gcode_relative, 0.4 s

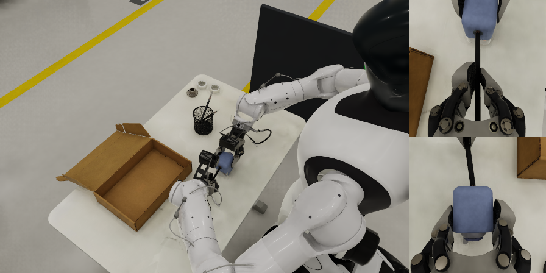R 395 -16 53, 0 73 -68, 100 -1 -1, 62. L 387 93 66, 8 -74 -67, -99 -11 0, 7. Camera 47 666 1126, 35 -54 -77, -84 -54 0

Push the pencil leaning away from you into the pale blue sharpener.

T1 G91 G1 X0.6 Y-0.6 Z0.0 A0.0 B0.0 C-0.1 S20.5
T2 G91 G1 X-0.2 Y-3.3 Z-2.1 A0.0 B0.0 C0.0 S0.0
